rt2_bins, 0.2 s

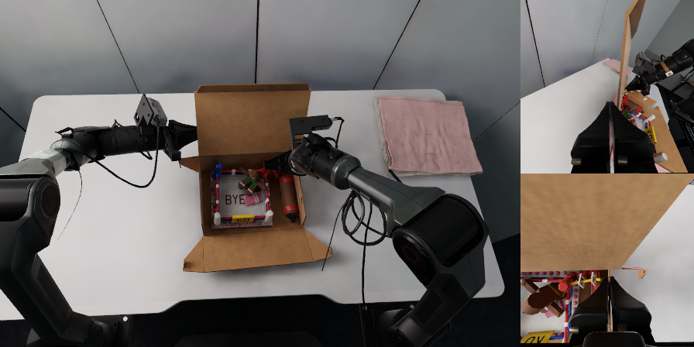R 375 -124 92, 37 -2 -93, 7 -100 5, 2. L 416 105 172, 28 -91 -30, -83 -39 40, 0. Camera 6 3 859, 41 -5 -91, -4 -100 3

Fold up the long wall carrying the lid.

0 128 128 128 128 128 129 255 123 128 130 128 128 128 255
